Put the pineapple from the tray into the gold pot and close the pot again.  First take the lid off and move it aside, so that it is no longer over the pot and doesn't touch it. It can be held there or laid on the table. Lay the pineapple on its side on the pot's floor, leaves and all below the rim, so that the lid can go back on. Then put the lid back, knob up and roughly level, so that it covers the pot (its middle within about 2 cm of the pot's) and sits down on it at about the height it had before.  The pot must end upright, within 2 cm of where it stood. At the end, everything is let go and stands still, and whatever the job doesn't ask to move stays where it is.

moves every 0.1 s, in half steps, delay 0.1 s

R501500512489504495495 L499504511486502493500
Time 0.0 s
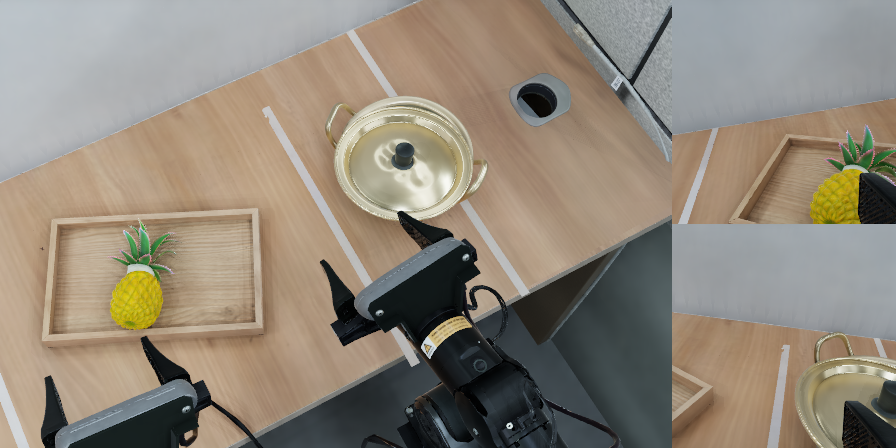C565 R508703340450528582584493554093 L443703306453524585588516545092

R504498524477510489495 L499510520472506489500
R508494535468514484492 L499508529460508485500
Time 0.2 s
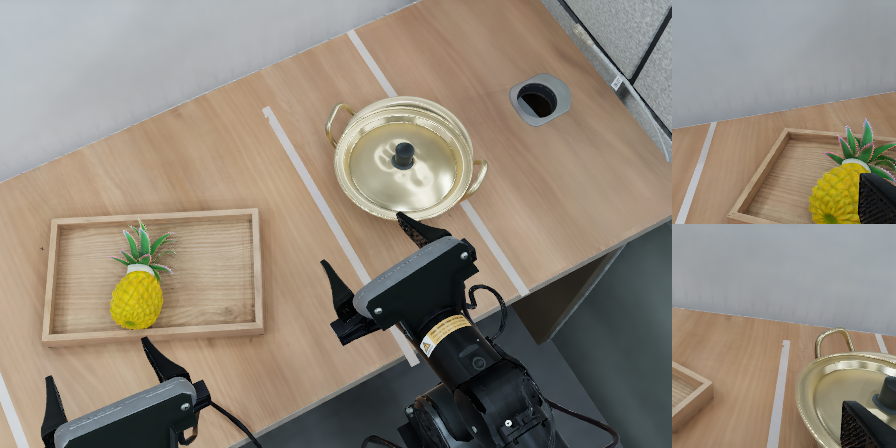C565 R508704341451532581584494554090 L443704307453529584589517544092

R509488540466516483495 L499506533459510484500
R510490543464516483493 L501506534455512483500
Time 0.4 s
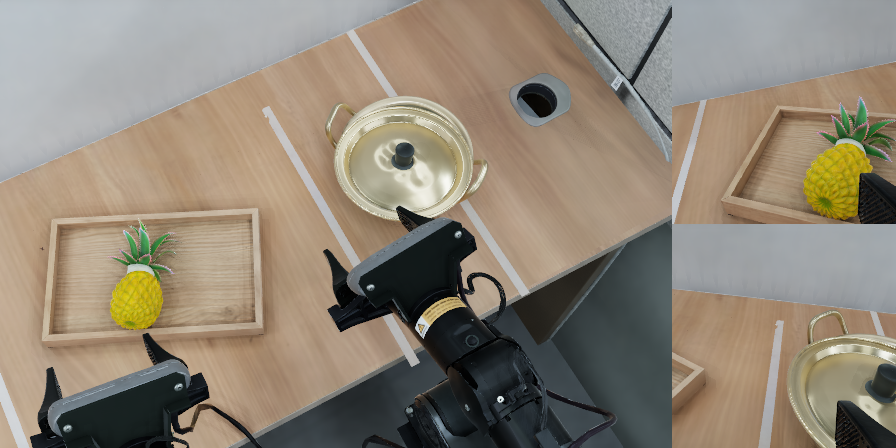C565 R509704344456545578586495551084 L442705309458543580591518538092

R512494544462518482495 L503510535455512483500
R515496543462518482492 L503510535453512482500
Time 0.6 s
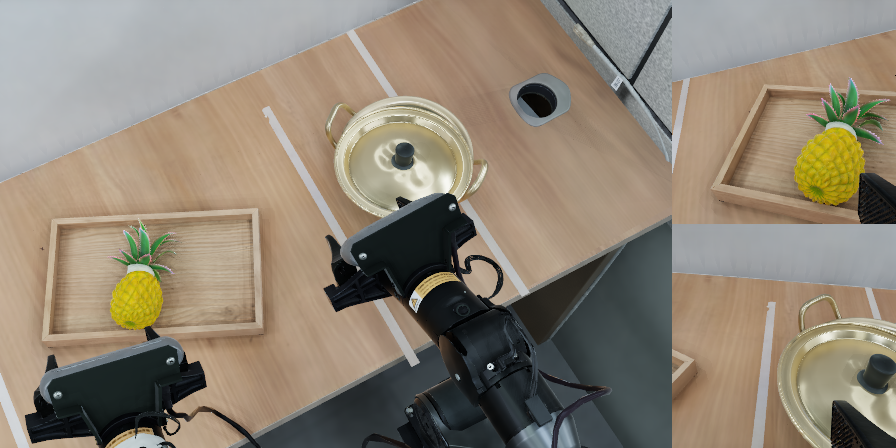C565 R510703347462555574588497548080 L443706312463555575593517533092

R517496542461518483494 L504512533453512482500
R519496543461518483492 L502512532452512484500
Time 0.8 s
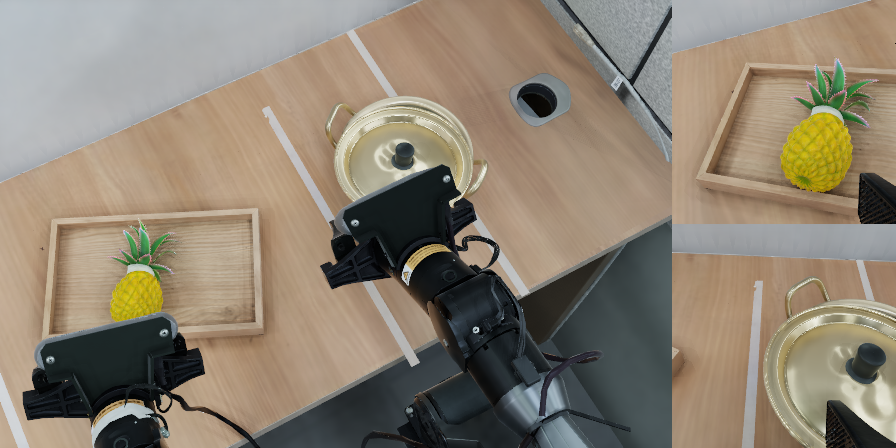C565 R511703350467563571590498544076 L443707314468564570594516529092

R520498541461516483495 L504512533452514485500
R520500541460516485492 L506512534452514484500
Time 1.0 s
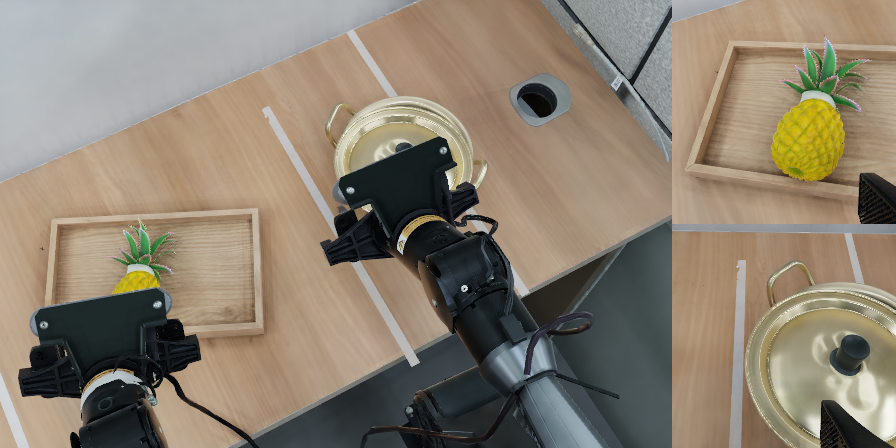C565 R512703354475574563592498539070 L443708317475577559596515522092

R521502539458518486494 L507512532452514485500
R522502537457518488492 L507514530452514485500
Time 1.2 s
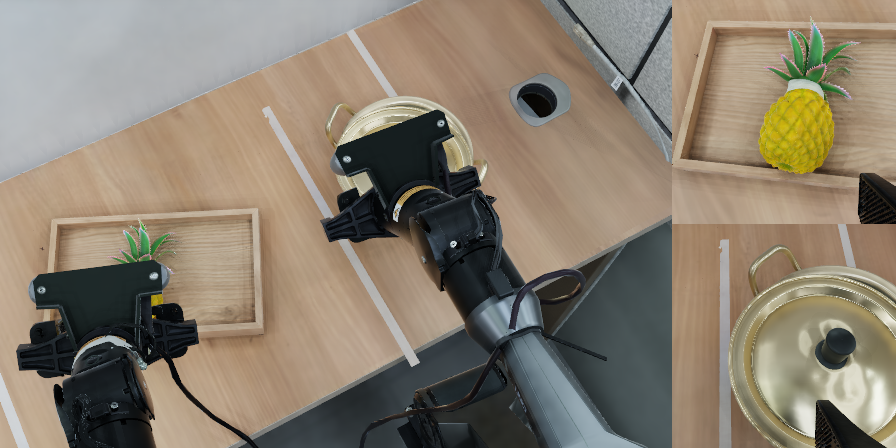C565 R514704356480579557593498536066 L444709319479583552597513519092

R524502538459518489495 L507514530452514485500
R524502534461516490493 L507514528453514486500
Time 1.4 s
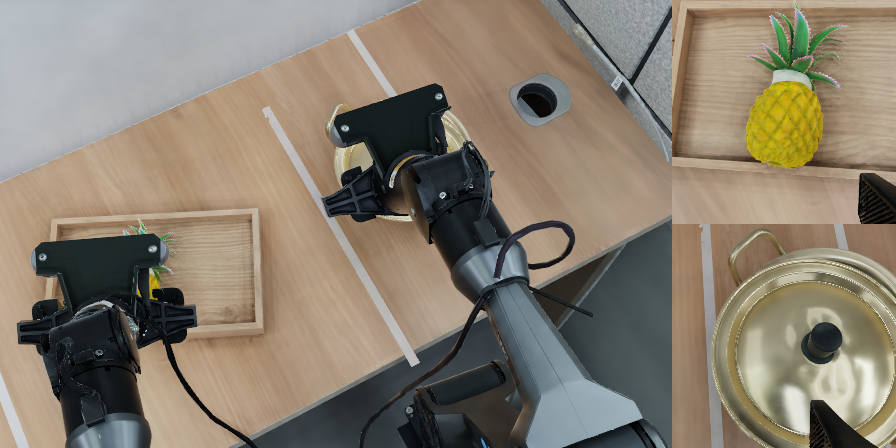C565 R516704360487588545595498531060 L444711322486592537599510512092

R522502528466514492495 L507510523460512487500
R520502523471514495500 L506508519467512491500
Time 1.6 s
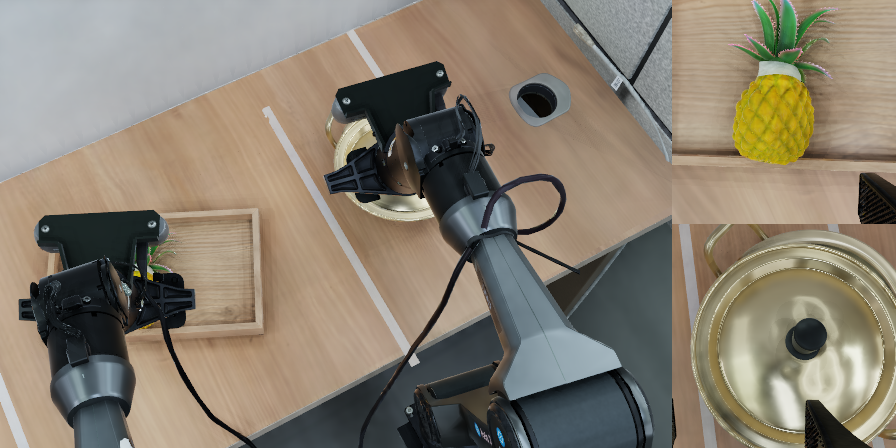C565 R517705362490592539596498528057 L445712324490595529599508509092

R513500515481510498500 L504504511478508494500
R510500512484508497494 L505504509482506496500
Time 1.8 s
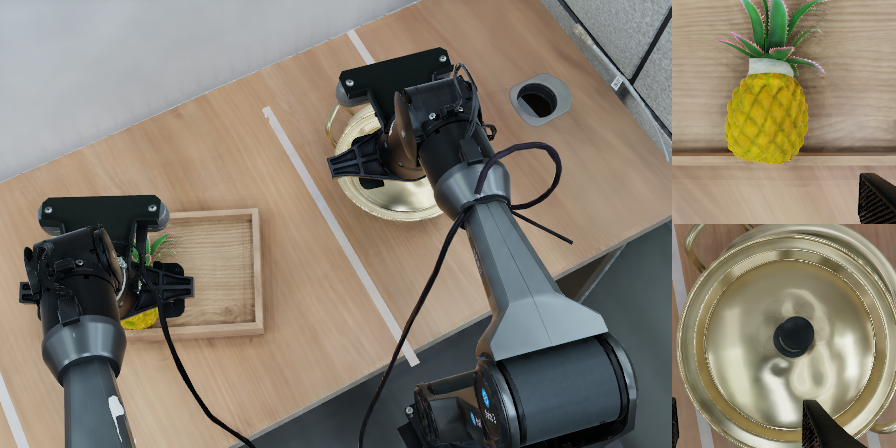C565 R519705364493595531597499525056 L445712326494598519600505505092

R510500512486508497494 L505504509482506496500
R513500515483508498500 L505504512480508495500
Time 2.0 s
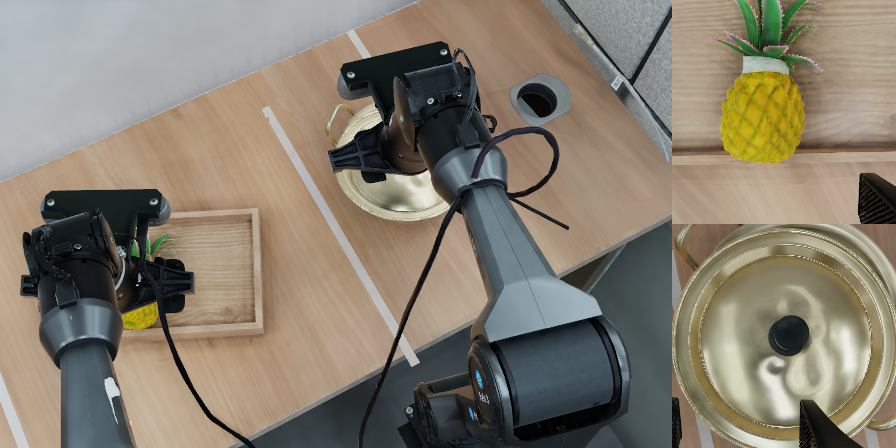C565 R519705365494596528597499524052 L445713326495598517600505504092

R514500516483508498500 L505504512480508495500
R514500516481508498500 L504504511478508494500
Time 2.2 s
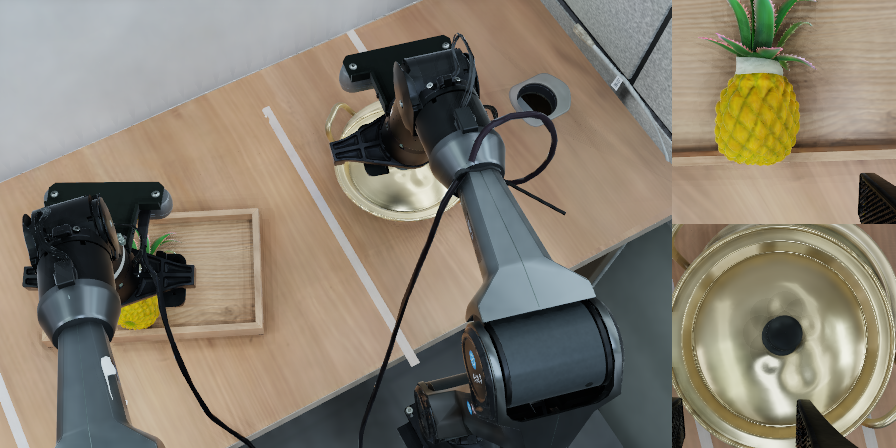C565 R520705366495597524598499522050 L446713327497599512600503503092

R510500512487506498500 L503502508485506495500
R506500505492504498500 L503500504490504497500
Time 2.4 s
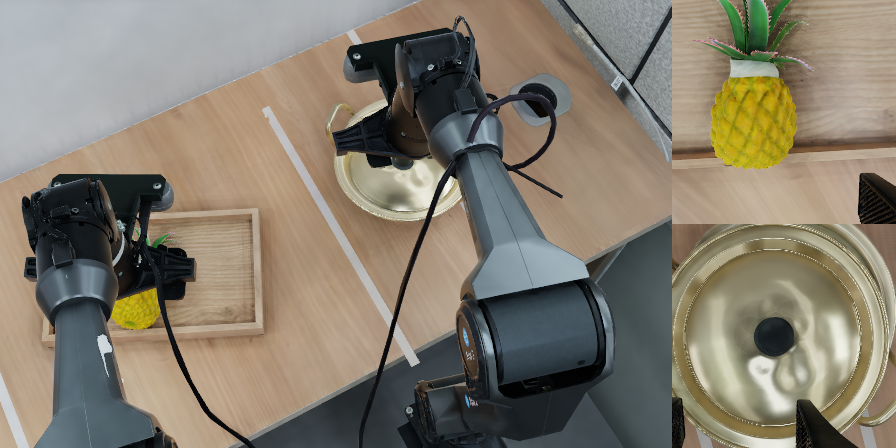C565 R521705367496598520598500520050 L446713328498600507600502501092

R504498502
hold
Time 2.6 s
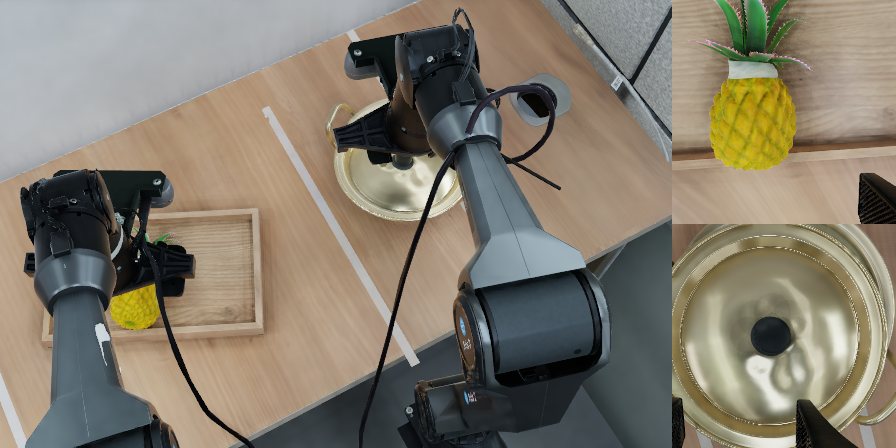C565 R521706367497598518598500520050 L446714329499600505600501500092

R503498504
hold
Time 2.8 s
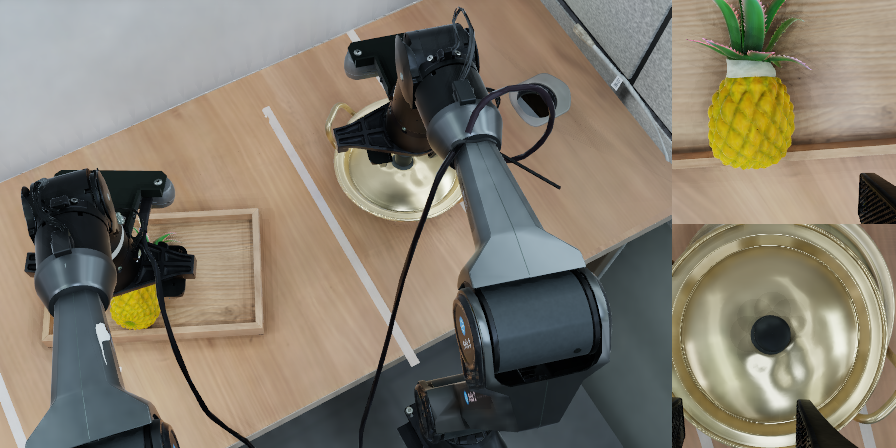C565 R521705367497598518598500520050 L446713329499600505600501500092

hold
hold
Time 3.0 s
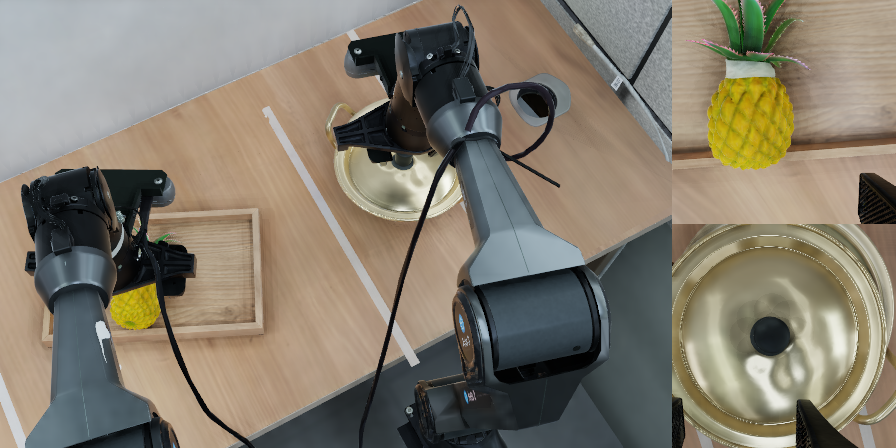C565 R521705368497598518598500520050 L446713329499600505600501500092

hold
hold
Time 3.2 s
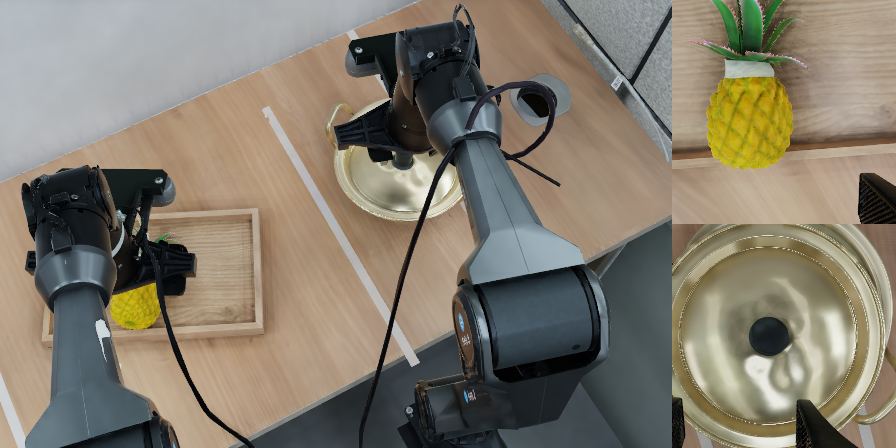C565 R521705368497598517598500519050 L446713329499600504600501500092

hold
R503524517495500502500 L495516506504502502500
R504548533488502503500 L491532514507502503500
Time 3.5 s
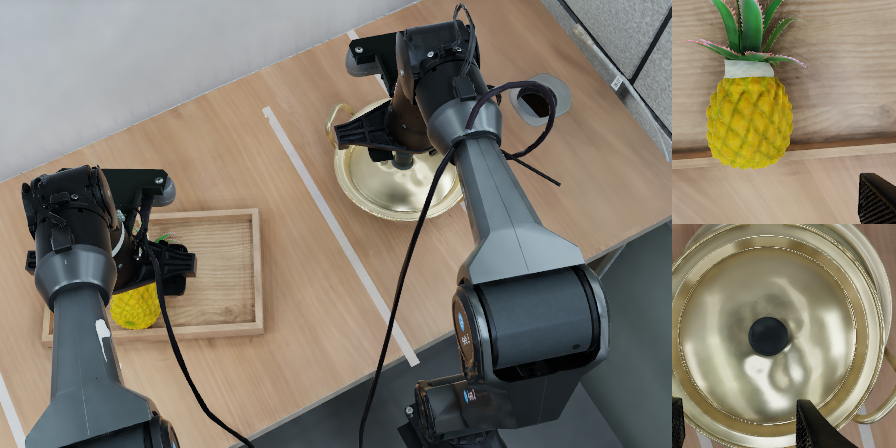C565 R522706368497599517598500519050 L446713329499600504600501499092

R503544530490502502500 L492530512507502503500
R499548533492500503500 L489544514510502503500
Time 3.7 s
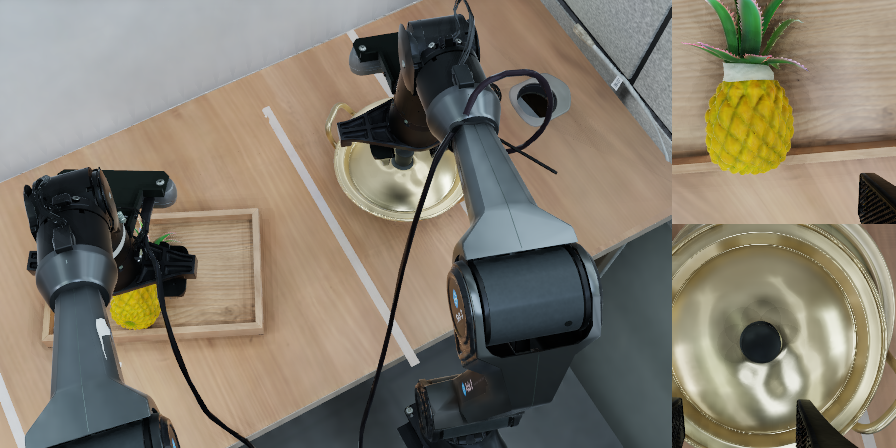C565 R522710370497599512598501517050 L446715329499600505600501499092

R500552536491498505500 L485556517512502503500
R499556533491498505500 L488564516509504504500
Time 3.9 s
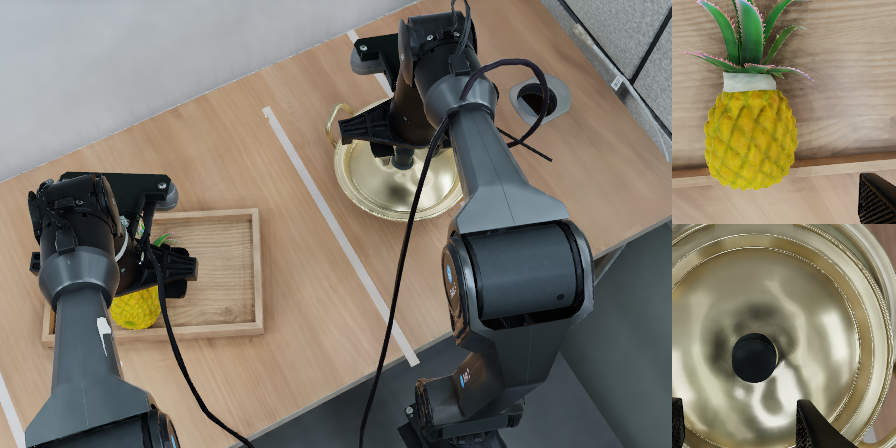C565 R523715372497600508599502517050 L445720331498600508600502497092

R498554526491498505500 L489564514509502504500
R496540518496498505490 L491558509507502503500
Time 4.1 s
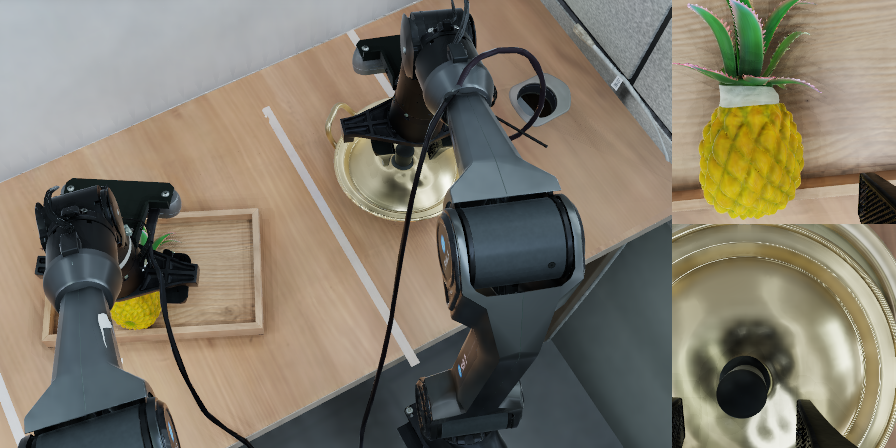C565 R523719374496600504599503516050 L445724332497600509600503496092

R495530515498498504490 L493552505505500503500
R497516512501498503463 L494544504504500502494
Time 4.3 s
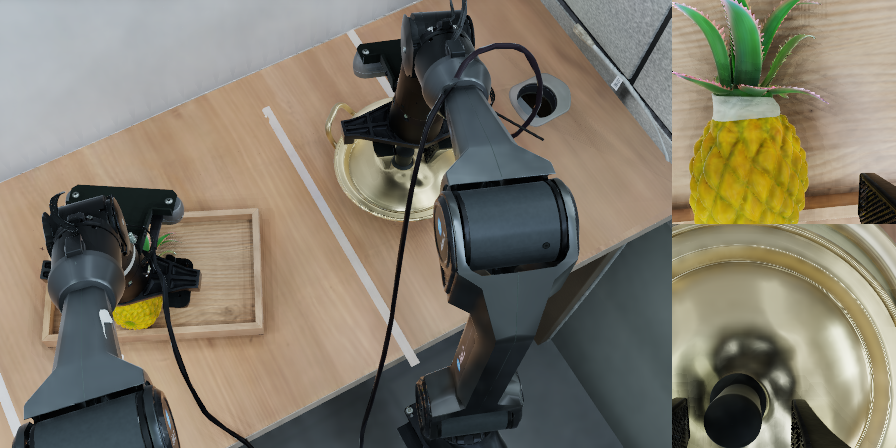C565 R523722375495600502599505516044 L445728332497599510600503495092

R497506510504498502468 L495538502504500502494
R497500507504498502481 L496530500504500502482
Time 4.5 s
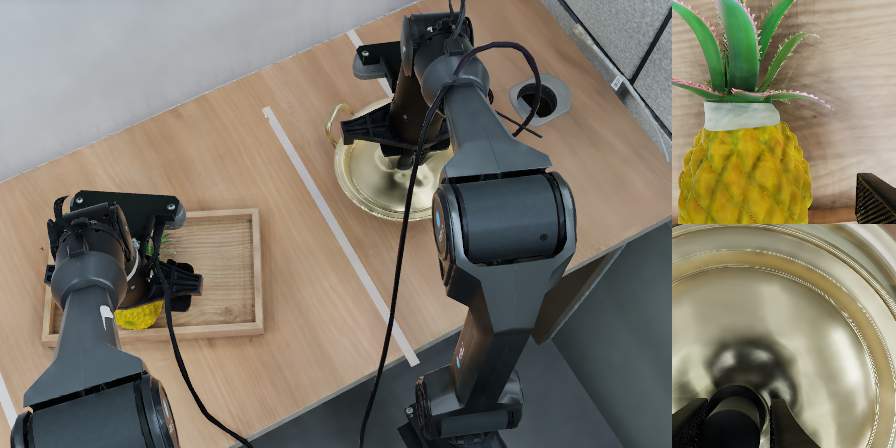C565 R522723376494600502599505516022 L444732332497599510600504495087

R499502502502498501488 L496524500502500501485
R499488502505498498479 L496516500502498501467
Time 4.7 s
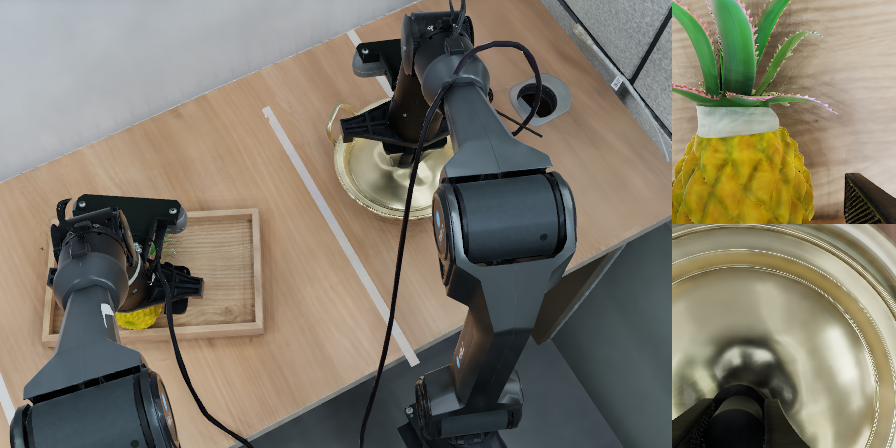C565 R523723376494600502599505516022 L444734333497599511600504495073

R499474502510498498479 L496510500502498501474
R501454503515498496479 L496506498502498501486
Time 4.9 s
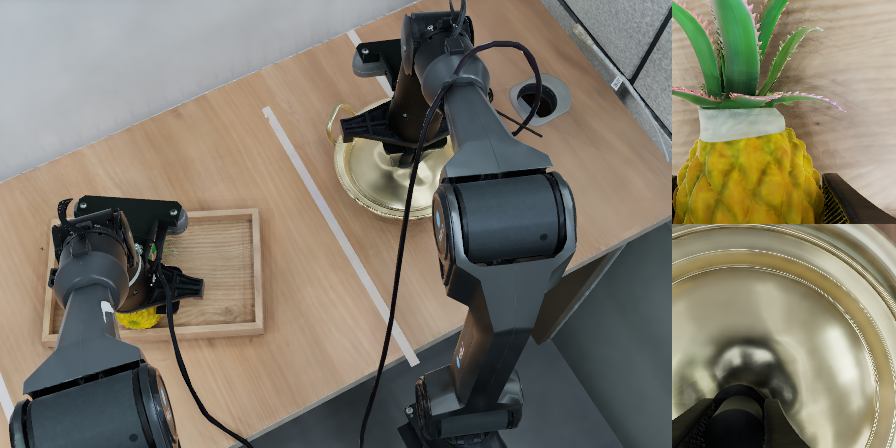C565 R523723376494600502599505516022 L444734333497599511600504495055

R501436503518498495490 L496506498502498501493
R518434504517506493490 L504476502502500501476
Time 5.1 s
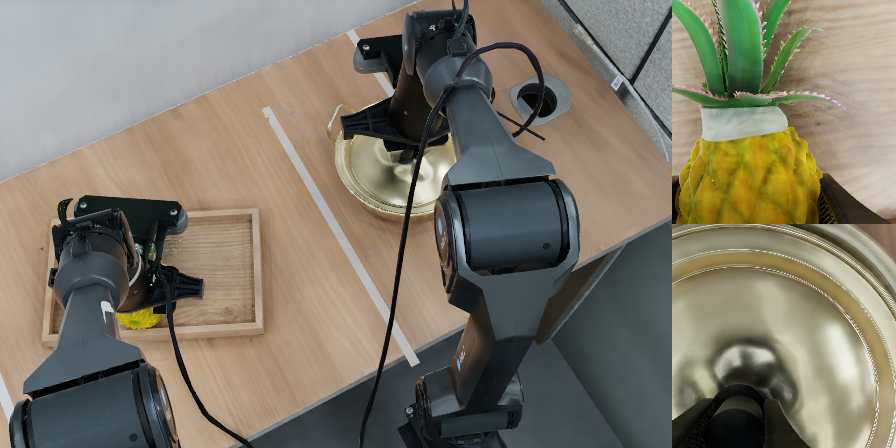C565 R523720376494600506599505516022 L444734333497599511600504495054

R533438505514512494490 L509448504503500499476
R532456502512510495490 L509448504503498499477
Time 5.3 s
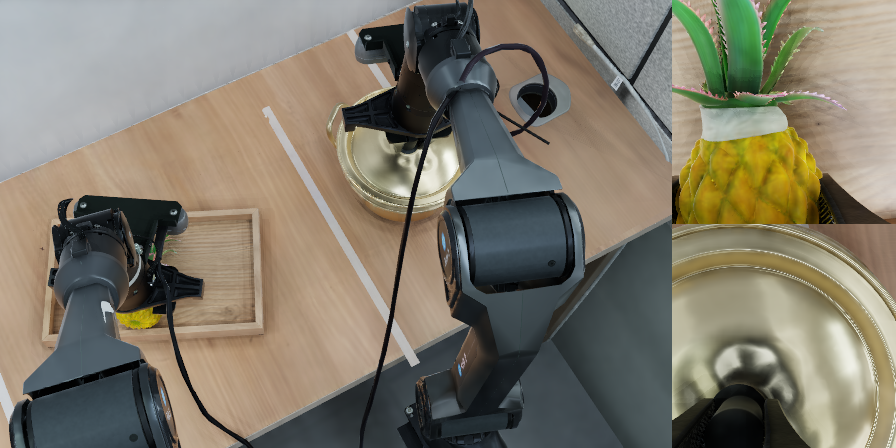C565 R524715377496599510599503515022 L444733333496599511600504495054

R537472502506512496490 L515432510
R543484503505512498490 L523424513501500498490
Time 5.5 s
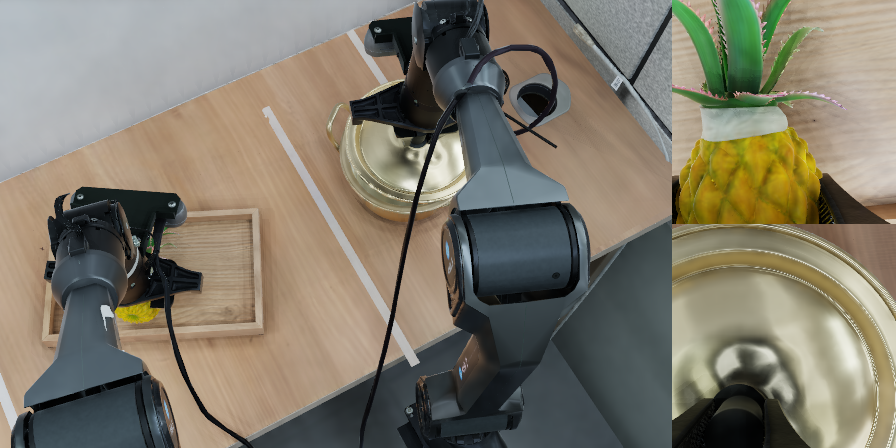C565 R526713377497599512599502512022 L445729333497599511600504494053

R550488502504516497490 L526412519
R539488501504512497490 L520430514
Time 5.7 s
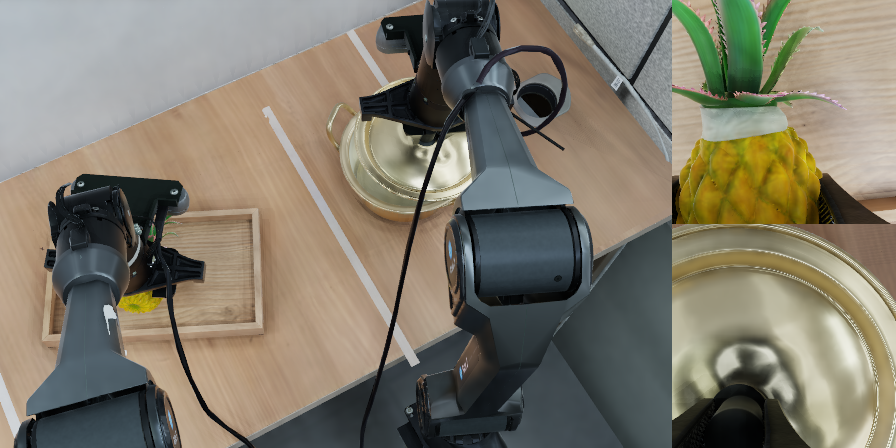C565 R530712377498599512600502506022 L447722336497599511600504493053

R538488499504512497490 L531440524503502499490
R543488499504514497490 L541444535505504498490
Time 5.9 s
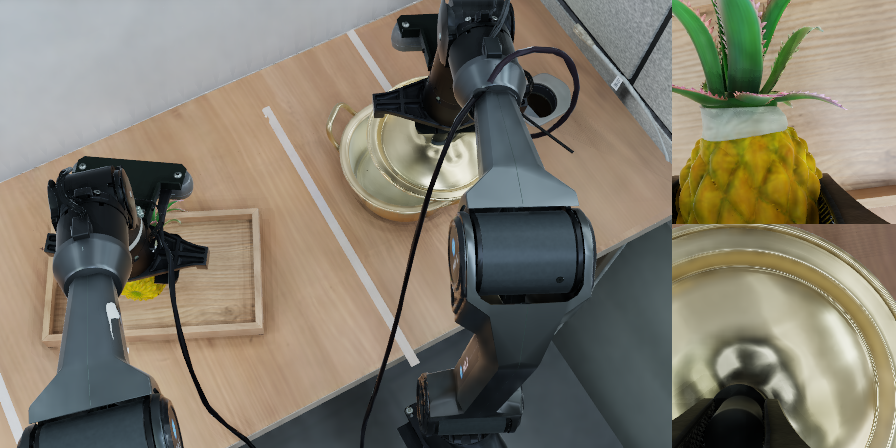C565 R533712378498599512600501504022 L448718336497599511600504493053

R550488498504516497490 L550440549507508499490
R538488499504512497490 L538456536504504497490
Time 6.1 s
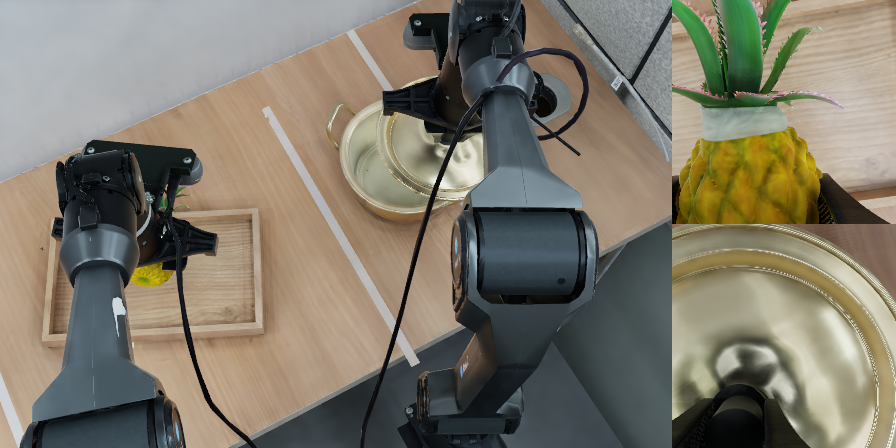C565 R537712378499599513600502498022 L452712341497599513599504490053

R539488497504512497490 L543476539504506497490
R542488496504512497490 L551488545504508497490
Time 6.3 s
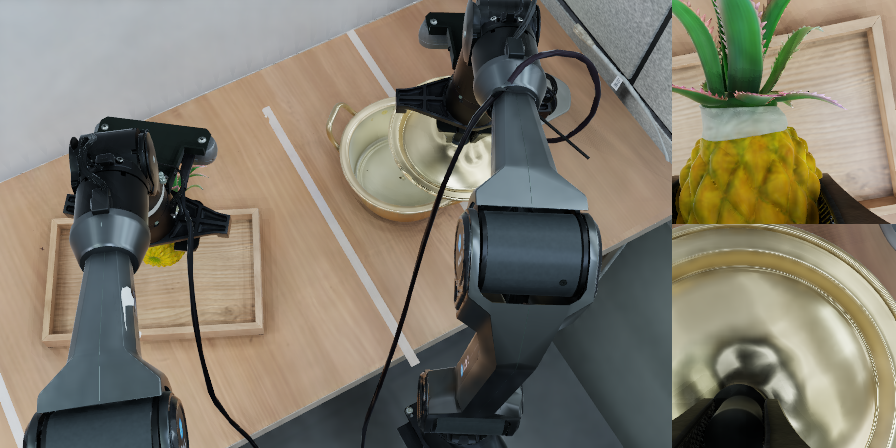C565 R539712378499599513600501495022 L455710344498599514599504488053

R549488495504516497490 L564492556504510497490
R538488494504512497490 L551492545504508497490
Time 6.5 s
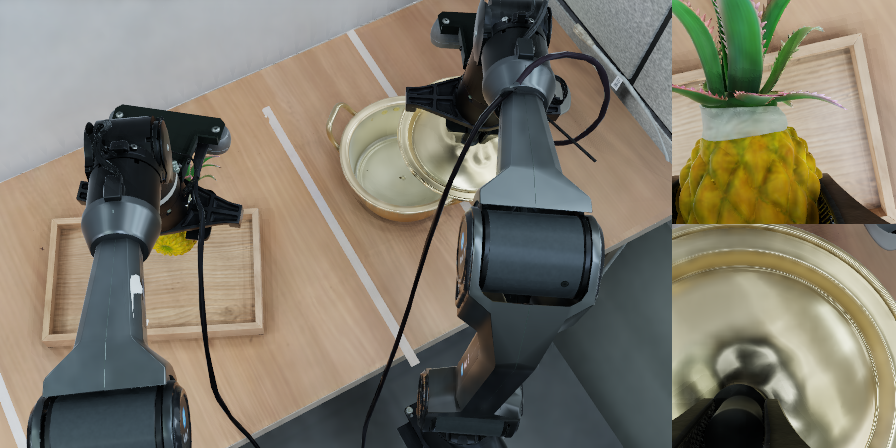C565 R543712377500599513600502491022 L460710348499599515599504484053

R538488494504512497490 L555494542504506497490
R542488491504514497490 L561496543506508496490
